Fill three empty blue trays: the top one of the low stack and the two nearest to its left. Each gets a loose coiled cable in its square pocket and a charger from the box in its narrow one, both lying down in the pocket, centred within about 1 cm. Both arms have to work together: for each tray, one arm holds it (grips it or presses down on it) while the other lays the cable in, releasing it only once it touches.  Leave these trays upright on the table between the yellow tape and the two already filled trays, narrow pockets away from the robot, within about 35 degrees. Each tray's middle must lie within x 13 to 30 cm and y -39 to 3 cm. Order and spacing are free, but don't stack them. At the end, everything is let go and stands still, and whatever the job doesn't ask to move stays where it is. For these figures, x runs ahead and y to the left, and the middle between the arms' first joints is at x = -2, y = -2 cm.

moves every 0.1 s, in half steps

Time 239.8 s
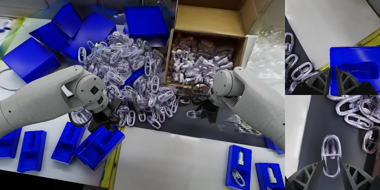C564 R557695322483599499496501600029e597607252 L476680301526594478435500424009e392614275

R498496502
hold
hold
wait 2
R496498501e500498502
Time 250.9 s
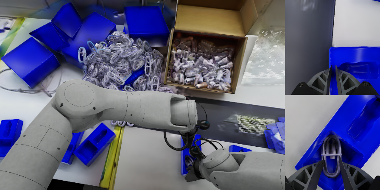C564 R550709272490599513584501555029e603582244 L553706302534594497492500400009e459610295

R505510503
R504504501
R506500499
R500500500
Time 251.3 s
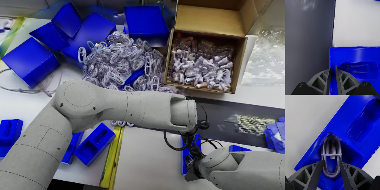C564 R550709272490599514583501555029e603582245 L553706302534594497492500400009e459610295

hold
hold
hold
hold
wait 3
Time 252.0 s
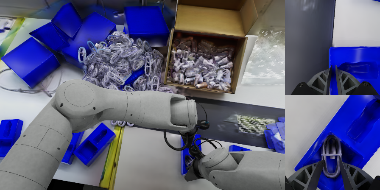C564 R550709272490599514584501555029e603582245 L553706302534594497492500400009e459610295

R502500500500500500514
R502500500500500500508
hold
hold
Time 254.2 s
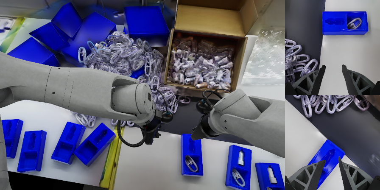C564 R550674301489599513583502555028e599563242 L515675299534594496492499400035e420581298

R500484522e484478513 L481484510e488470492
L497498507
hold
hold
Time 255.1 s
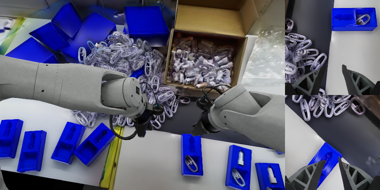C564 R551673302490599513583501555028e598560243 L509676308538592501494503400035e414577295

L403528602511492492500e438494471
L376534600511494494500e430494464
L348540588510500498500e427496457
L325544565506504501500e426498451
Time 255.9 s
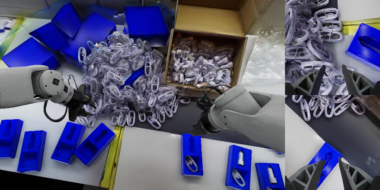C564 R551673302490599513583501555028e598560244 L445694324538593499480508402035e389577278

L353540442488512510500e459510455
L390528447489510508500e471510465
L433518468493504505500e482506479
L475506486e492502491
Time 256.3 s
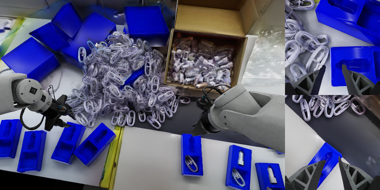C564 R551673302490599513583501555028e598560244 L426699315533594491474500404035e383579271

L493502497
L498500498
L498500498
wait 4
R502500512502502498500e497500507
R507500539507504495500e493506520
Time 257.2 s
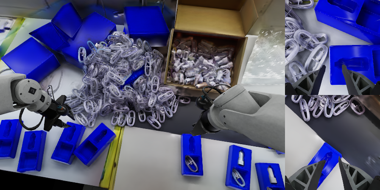C564 R551673304491599514584500555028e597561245 L426699315533594491474500403035e383579271

R513496581513508492500e488514535
R511494612517512491500e483524548
R505492637521514492500e478536559
R495494649524518496500e474548566
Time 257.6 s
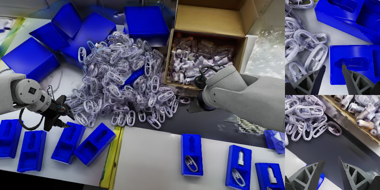C564 R553672328499596528588488546028e593566255 L426699315533594491474500403035e383579271

R484496652522524500500e468562569
R474500643519528505500e464574568
R471510629516532507500e461584562
R474524609510536512500e459590554
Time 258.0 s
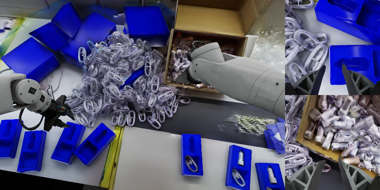C564 R548672356503592540596486525028e586580268 L426699315533594491474500403035e383579271

R479540581503540516500e459594542
R488552555499542516500e461590530
R493560530493538518500e465582519
R502560512491534516500e470570512
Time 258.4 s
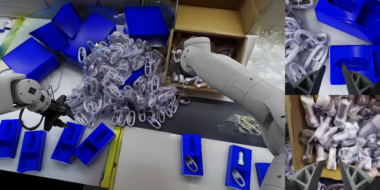C564 R545682366504593537600497498028e578597274 L426699315533594491474500403035e383579271

R504552501492526512500e476554504
R504536497493516507500e484534503
R504516497496508503500e492514501
R504504501
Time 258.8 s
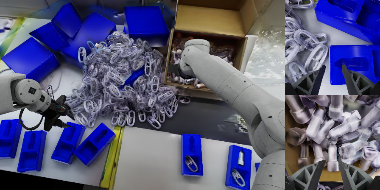C564 R546688366503594534599501488028e575603275 L426699315533594491474500403035e383579271

hold
hold
R504500499
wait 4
R504512499500498500500
R506524497
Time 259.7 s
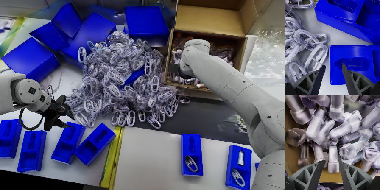C564 R546689366503594534599501488028e575604275 L426699315533594491474500403035e383579271

R505524495
R504524499
R501526506
R499530506
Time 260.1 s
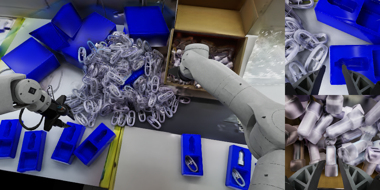C564 R547694367503594534599501488028e574606275 L426699315533594491474500403035e383579271

R499524504
R500516502
R500508500500498500480
R498504500500498500480
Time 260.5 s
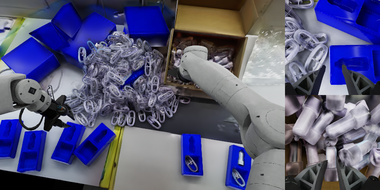C564 R546696367502594534599501489018e572607275 L426699315533594491474500403035e383579271

R500502500500498498490
R500502500500498498491
R500502500500498498491
R500474492
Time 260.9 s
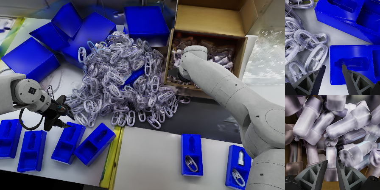C564 R547696367503594533599500489018e573606275 L426699315533594491474500403035e383579271

R499444484
R498422456
R497418429e577452455
R498422415e578452447
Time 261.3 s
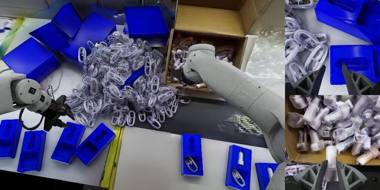C564 R548682356504594533599500488018e584600269 L426699315533594491474500403035e383579271

R500422414
R499452451
R494480489
R496494501
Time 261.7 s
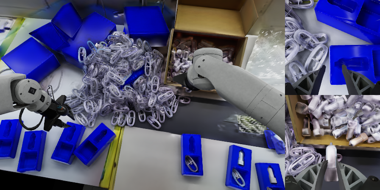C564 R548675347503594533599500490018e591595263 L426699315533594491474500403035e383579271

R498494502
R498494502
R498494502
R498496502
hold
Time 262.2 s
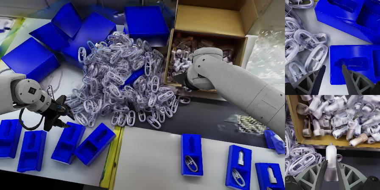C564 R547674347503594534599500490018e592595262 L426699315533594491474500403035e383579271

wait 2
R506506491e505498495
R522528467501500494490e517496481
R540556431501498486490e528492466
R543578390499496486490e539488450
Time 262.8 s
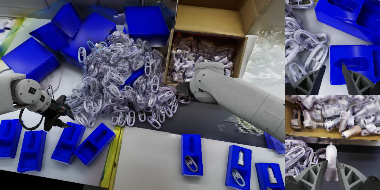C564 R553681338509593536599495489018e596594257 L426699315533594491474500403035e383579271

R535584359498494490490e543486437
R518582336497494496490e544488431
R494570326495494507490e537490428
R475552336492496514490e532492433
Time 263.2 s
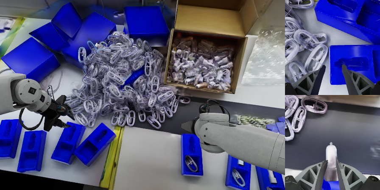C564 R556696307507593536600495492018e604592244 L426699315533594491474500403035e383579271

R469530367494498513490e523496447
R474514417498500511490e512498467
R487506464e504498487
R497502493
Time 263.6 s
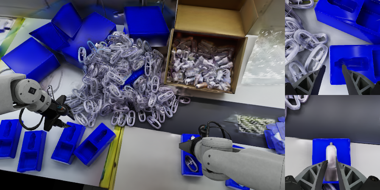C564 R552698293502594534600501492018e606591238 L426699315533594491474500403035e383579271

hold
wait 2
R500510498
R498518500
R502522498
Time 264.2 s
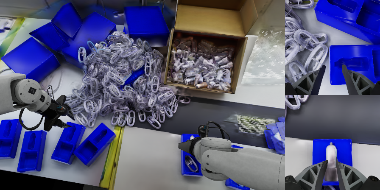C564 R551700293501594535600501492018e606591239 L426699315533594491474500403035e383579271

R501518496
R502514498
R502512498
R502508498498498498514
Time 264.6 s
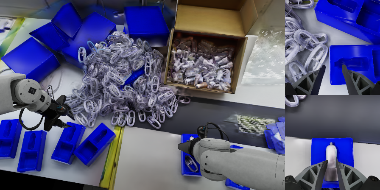C564 R551702293502594534600501493019e605592240 L426699315533594491474500403035e383579271

R502506498498498498508
hold
hold
hold
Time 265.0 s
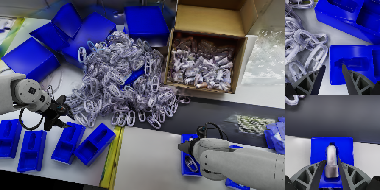C564 R551703293502594534600501493026e605592240 L426699315533594491474500403035e383579271

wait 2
R500484498
R500464498
R484454513502502502518
R467456529502502502518
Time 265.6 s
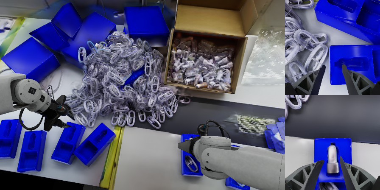C564 R550697293502595533600501492038e606590240 L426699315533594491474500403035e383579271

R456456535502498500509
R456456535
R474472523
R492488510
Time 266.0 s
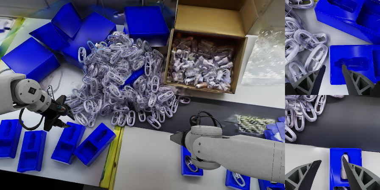C564 R543691298502594533600500493043e603588246 L426699315533594491474500403035e383579271

R498496502
R498496502
R498496502
R500496502
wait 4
R492502512502494502500e497500507
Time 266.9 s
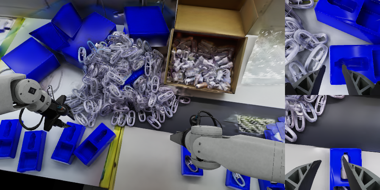C564 R543690299501594534600501494043e602588247 L426699315533594491474500403035e383579271

R471508538504476501500e487502527
R445518565504454499500e470504555
R425526575500438498500e453506574
R414532571495432495500e440508582
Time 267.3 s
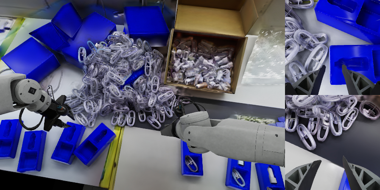C564 R530694311489594532595500531043e596589258 L426699315533594491474500403035e383579271

R415536557488432492500e430512582
R425534536484438489500e427514575
R443528523481450487500e430514562
R459522512484464489500e441512546
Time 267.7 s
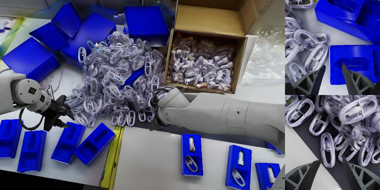C564 R515700317486598515573500568043e582591271 L426699315533594491474500403035e383579271

R477512508491480494500e462508527
R492506501495494497500e486506511
R498504500
R498504498
